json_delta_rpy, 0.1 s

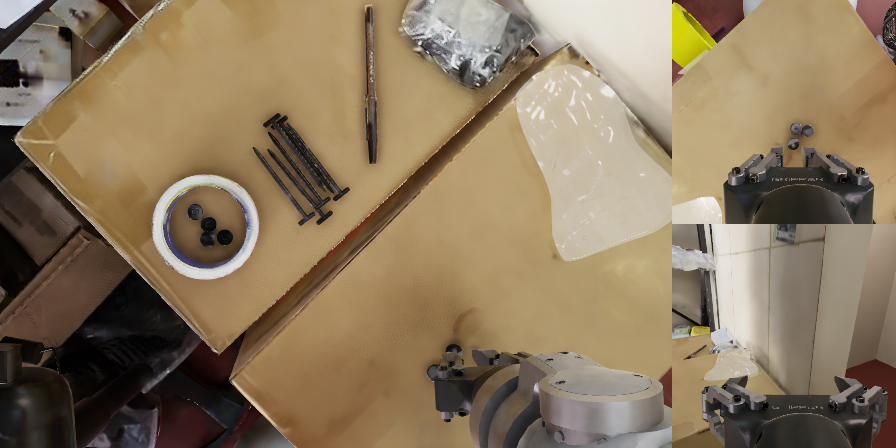R 420 -342 180, 93 26 -28, 27 -96 1, 102. L 452 -9 78, 0 0 -100, -9 100 0, 22. Camera 593 151 720, -3 -7 -100, 2 -100 7

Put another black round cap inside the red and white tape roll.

{"left": {"position": {"x": -0.6, "y": 0.0, "z": -3.4}, "grip": 0.21}}
